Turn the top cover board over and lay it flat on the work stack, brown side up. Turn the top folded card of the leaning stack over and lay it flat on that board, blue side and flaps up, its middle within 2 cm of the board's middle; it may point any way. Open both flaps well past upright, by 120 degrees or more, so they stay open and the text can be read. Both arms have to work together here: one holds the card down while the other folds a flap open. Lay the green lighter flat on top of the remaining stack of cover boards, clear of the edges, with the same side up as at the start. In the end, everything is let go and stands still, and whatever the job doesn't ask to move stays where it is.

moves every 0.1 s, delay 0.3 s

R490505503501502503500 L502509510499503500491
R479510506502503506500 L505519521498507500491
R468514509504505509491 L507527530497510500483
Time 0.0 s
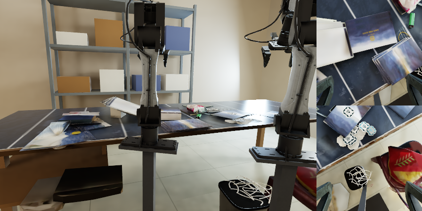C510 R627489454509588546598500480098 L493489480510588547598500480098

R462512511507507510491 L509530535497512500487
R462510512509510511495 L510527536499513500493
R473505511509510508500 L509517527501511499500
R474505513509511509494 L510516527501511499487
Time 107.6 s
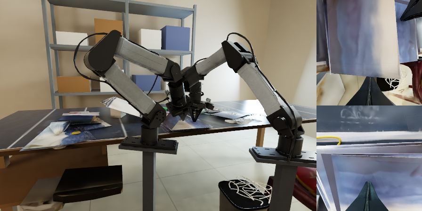C510 R546561480500600496531496405000 L524548445520582553592465519000

R520551466481500489500 L502484511511501516500
R520551465481500489500 L502485511511501516500
R520552464481500489500 L499485510513499514500
R520552465481500489500 L498485510515498513500
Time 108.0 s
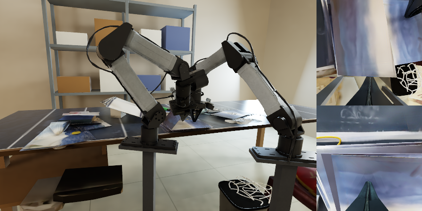C510 R546561480500600496531496405000 L524548445506583556598484513000

R520551465481500489500 L496485510518495509500
R520551466481500489500 L494485510520493505500
R520551466481500489500 L495485509518493502500
R520551465481500489500 L496485509514495500500
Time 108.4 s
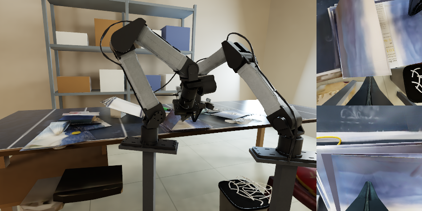C510 R546561480500600496531496405000 L524549446494579561600500510000

R520552464481500489500 L497487509510496500500
R520552464481500489500 L497490505506498501500
R520551465481500489500 L498493503504499501500
R520551465481500489500 L498493503504500502500
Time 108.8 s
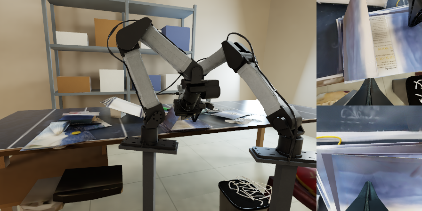C510 R545561480500600496531496405000 L523547447489571570599500515000

R521551465481500489500 L499494502503500502500
R521551465481500489500 L500496500
R520551465481500489500 L500500497
R520551465481500489500 L500504495496501501500
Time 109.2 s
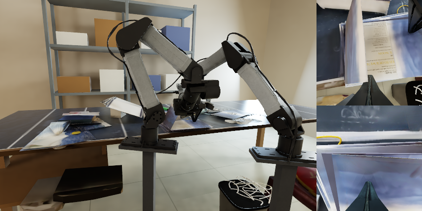C510 R545561480500600496531496405000 L523545448488567573599500516000

R520551465481500489500 L500506495496501500500
R520551465481500489500 L501506495496501500500
R520551465481500489500 L501505495496501500500
R520551465481500489500 L501505496496500500500
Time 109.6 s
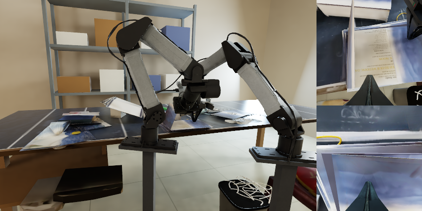C510 R545561480500600496531496405000 L522543449487565575599501517000

R520551465481500489500 L500504497497500500500
R520551465481500489500 L500503498
R520551465481500489500
R520551465481500489500
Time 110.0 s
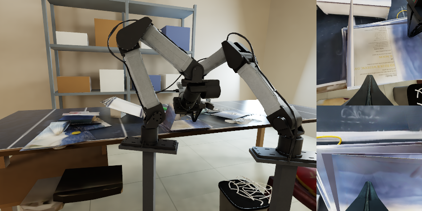C510 R545561480500600496531496405000 L523544449487566574599501517000

R520551465481500489500
R520551465481500489500
R521551465481500489500 L491499502499501499500
R521551465481500489500 L482498503498502499500
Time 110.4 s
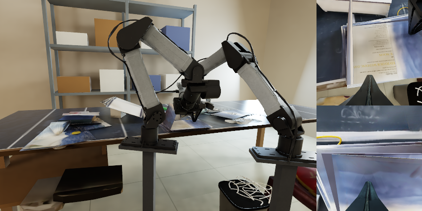C510 R545561480500600496531496405000 L523545448487567573599501516000

R520551465481500489500 L472497504497504499500
R520551465481500489500 L467499504496506501500
R520551465481500489500 L466502504490510504500
R520551465481500489500 L468505504484513505500
R517545469483500490500 L472508505480517506500
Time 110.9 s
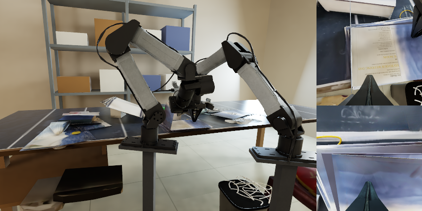C510 R545561480500600496531496405000 L516543449492569572599495516000

R515538474486500491500 L479511504478522506500
R513533478488500493500 L486514504478527505500
R511527482490500494500 L493510507479529501500
R509522487492500495500 L495509511482530498500
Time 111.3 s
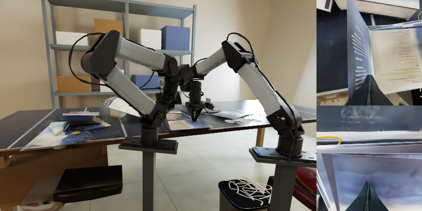C510 R545561480500600496531496405000 L504542452492578562598497517000

R506516491494500497500 L494508514484530497500
R506516489494500497500 L492513514488527497500
R506517486494500497500 L491515514493523497500
R507517484494500497500 L500499515498514497500
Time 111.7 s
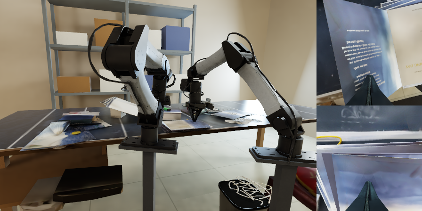C510 R545561480500600496531496405000 L494549452496593536600503502000

R507517482494500496500 L507483516500506497500
R508517481493500496500 L514470518501498497500
R510517479493500496500 L516468515498492497500
R508507483494500496500 L518483513495487498500
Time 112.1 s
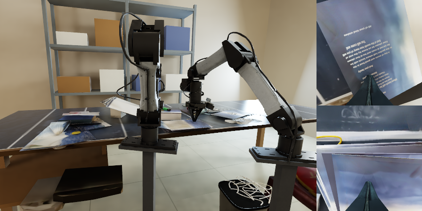C510 R545561480500600497531498405000 L490553452501597523600501491000

R506498487495500497500 L520496513493484498500
R508489478494500497500 L521504516492483499500
R509482469495499497500 L520504520494482499500
R505482463500492500500 L521502524496481500500
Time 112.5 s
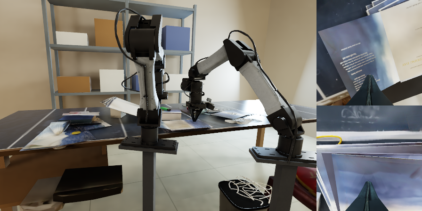C510 R546561479499600499531499405000 L497546458503598519600498495000

R501485460504486502500 L522501525497481500500
R497493463508481504500 L522502525496482500500
R493500470510478506500 L522503525496482500500
R492503475512476507500 L522504523496483500500
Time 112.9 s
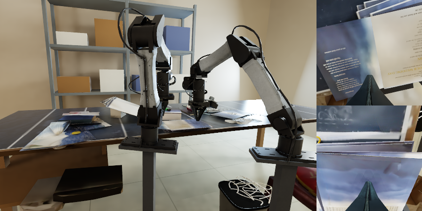C510 R549557470501600495534495406000 L503548462501600509600499508000

R490503478513476508500 L523505520495483499500
R489502479514475508500 L520509514496487499500
R488501479514475508500 L517512509498491499500
R488501478514475508500 L516516505499495499500
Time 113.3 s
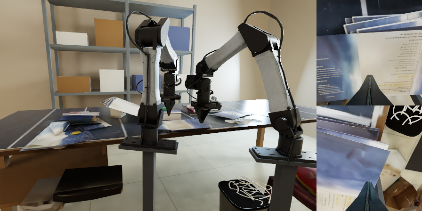C510 R549556457498600500552501415000 L510549470499600504597500523000

R488501479513476508500 L517516507501497498500
R490501488511482506500 L513513507502497498500
R489504493510485506500 L512513507502498498500
R490507495509487506500 L511513506502498498500
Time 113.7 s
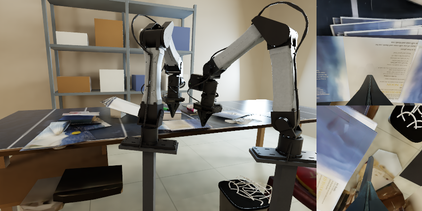C510 R548557446490599508571513431000 L515553472498600499595503530000

R492508495507489504500 L509513505
R492508501505493504500 L507510503
R491508507505496504500 L504507502
R493510507504497503500 L503506501
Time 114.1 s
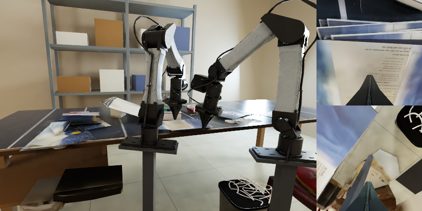C510 R548559441485598513579520443000 L518556474498600501595502531000

R495513505502498502500 L502506500
R496513504 L502506500
R496515504 L502505499
R497515505 L501504499
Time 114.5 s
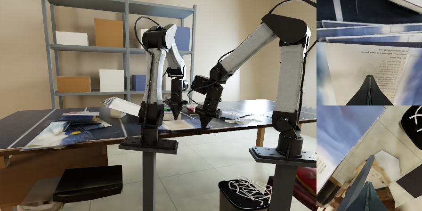C510 R546560441481597516581524447000 L519556474499600501595501532000

R497513504 L501502499
R497511503
R498509502
R499508502
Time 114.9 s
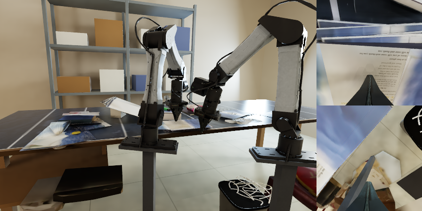C510 R545563442481597516581524447000 L519558474499600501595500532000

R499508501
R499508501
R500507500
R500504501
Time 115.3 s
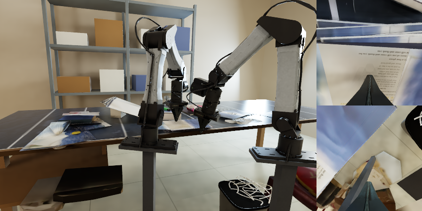C510 R545563442481597516581525448000 L519558474500600501595500532000

hold
hold
hold
hold
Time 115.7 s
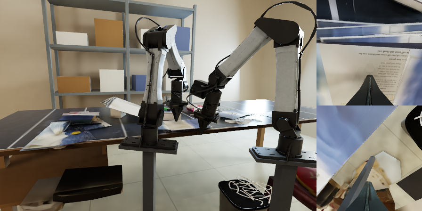C510 R545565442481597516582525448000 L519558474500600501595500532000

hold
L500502500
L500505500
L500508500
L500509501
L499510499498500501500
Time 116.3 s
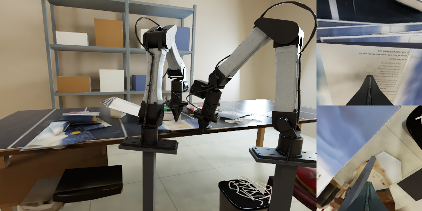C510 R545565443480597516582525448000 L519558474499600501595500532000

L498511496497500501500
L497511495497500502500
L498511493497500501500
L498510490497500501500
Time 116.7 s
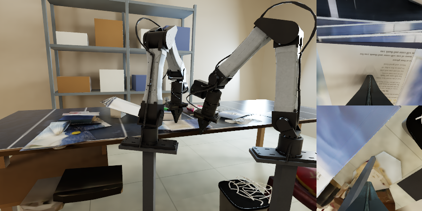C510 R545565443480597516582525448000 L519560473499600500595501532000

L499510488497500502500
L500510485497500502500
L500510483496500502500
L500510481495500501500
L500510481494500500500
L500510481493501500500
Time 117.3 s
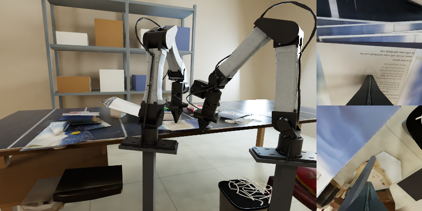C510 R545565443480597516582525448000 L519560473498600502595501533000

L500510481493501500500
L500510481492501500500
L500510481492501500500
L500510481492501500500
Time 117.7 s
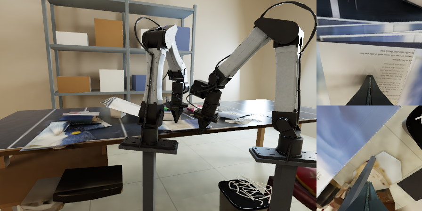C510 R545565443480597516582525448000 L519560473497600505594501533000

L500510481492501500500
L500510481492501500500
R497499503 L497514478489501501500
R496499505500502500500 L495518474487501502500
R496499508 L492521470484501503500
R496496512 L490525466482501504500
R497495514 L487529463479501505500
R498495514 L485532459477501505500
R498496512 L485531459478501505500
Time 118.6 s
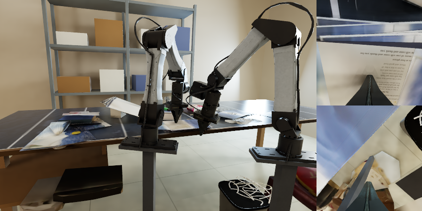C510 R545566443482597515582523447000 L519560473497600505594501533000

R497496510 L487528461480501504500
R496495510 L488528461480501504500
R495495510 L488528461480501504500
R494495510 L487528461480501504500
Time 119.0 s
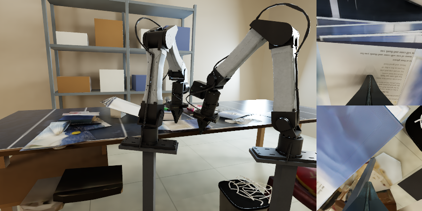C510 R546566446482597515581523446000 L519560473497600503594502533000

R494496509 L487528461480501504500
R495496510 L487528461480501504500
R495496510 L488527461480501504500
R495495512 L488528461480501504500
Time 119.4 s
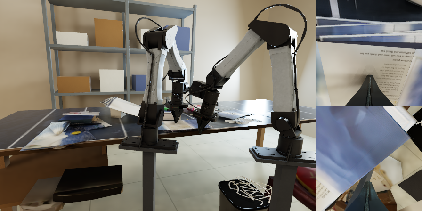C510 R545566448482597515581524446000 L519560473497600503594502533000

R494495512 L488528461480501504500
R494495512 L487528461480501504500
R494495512503499502500 L487528462480501504500
R494495512504500502500 L487528461480501504500
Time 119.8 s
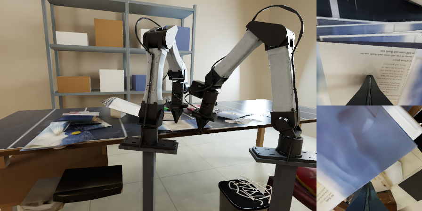C510 R545566450482597514581523446000 L519560473497600503594502533000

R494495512504500502500 L488527461480501504500
R494495512504500502500 L488528461480501504500
R494495512504500502500 L488527461480501504500
R494495512505500502500 L487528461480501504500
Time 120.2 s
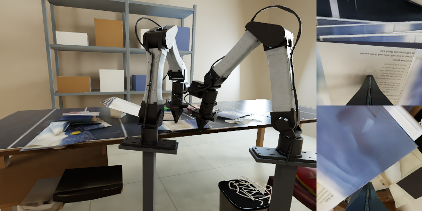C510 R545566449483598513581521446000 L519560473497600503594502533000

R494495512505500502500 L487528461480501504500
R494496511505500502500 L487527461480501504500
R494492512506500503500 L488527461480501504500
R494489513506501504500 L488528461480501504500
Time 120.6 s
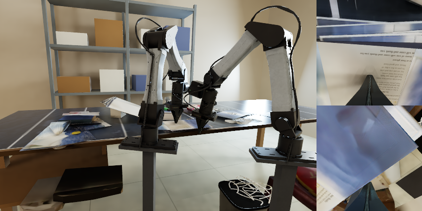C510 R545566449483598512582521446000 L519560473497600503594502533000

R494484513508501505500 L487527461480501504500
R494480514509501506500 L487527461480501504500
R495475514510502507500 L487528461480501504500
R497470514511502508500 L488528461480501504500
R498468515512502508500 L488527461480501504500
R500469515512503508500 L488527461480501504500
R501472515512503507500 L487527461481501504500
R502474515512503507500 L487528461481501504500
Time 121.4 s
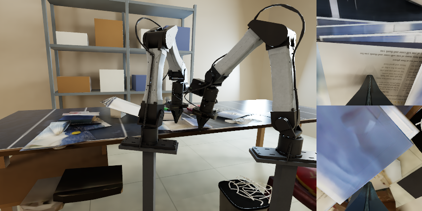C510 R545563450481597513581523446000 L519560473497600503594502533000

R503475515512504507500 L487528461481501504500
R505476515512504507500 L487528461480501504500
R506477515512504507500 L487528461481501504500
R507478515512505506500 L487528461481501504500
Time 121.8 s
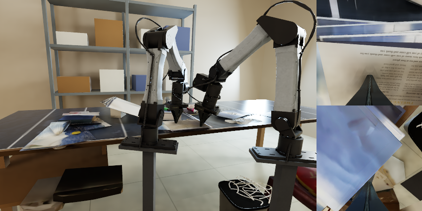C510 R547558450478596518579528445000 L519560473497600503594502533000

R506481515511504505500 L487528461481501504500
R505483514510504505500 L487528462481500504500
R503485514510503505500 L487528462481500504500
R501486513509503504500 L487528461481501504500
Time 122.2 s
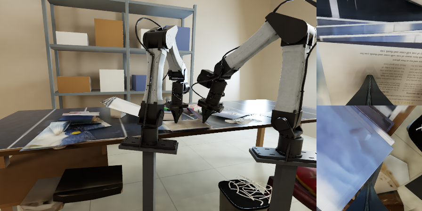C510 R551553452476594523576533443000 L519560473497600503594502533000

R499488513509502504500 L487528461481501504500
R497489512508502503500 L487528461481501504500
R497489512508502503500 L487528462481500504500
R497489512509502503500 L487528461480501504500
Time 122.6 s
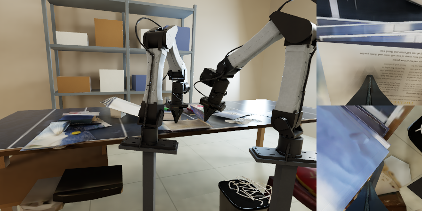C510 R552552452475594524574534443000 L519560473497600503594502533000

R497489512509502503500 L487528462481501504500
R498489512508502503500 L487527461481501504500
R498489512508502503500 L487528461481501504500
R497490513514501503500 L487528461481501504500
R496492513519501502500 L487528461480501504500
R495494513525501500500 L487528461481501504500
R495495514528501499500 L487528461481501504500
R497493516530503500500 L487528461481501504500
R498491516530505503500 L487528461481500504500
